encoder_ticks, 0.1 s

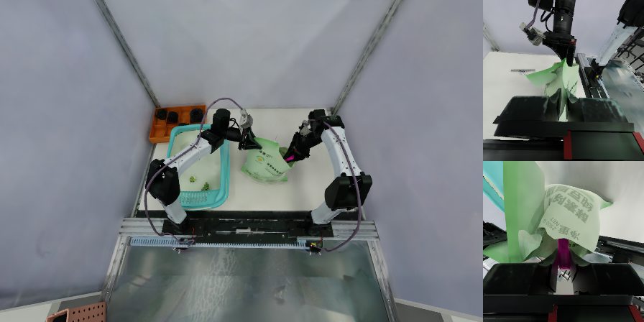R joints 4 93 91 -82 -33 24, 263 -184 233, 6 55 -83, -29 -79 -55, 20. L joints -32 100 80 1 65 8, 301 -59 280, -14 -98 -13, -98 12 16, 10. Camera -162 -7 970, 49 3 -87, 2 -100 -3
2096,3104,3088,1113,1674,2316,20,1686,3184,2961,2060,2790,2138,10

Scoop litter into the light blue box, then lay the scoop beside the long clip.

2118,3124,3114,1089,1675,2079,0,1677,3191,2970,2057,2762,2156,0
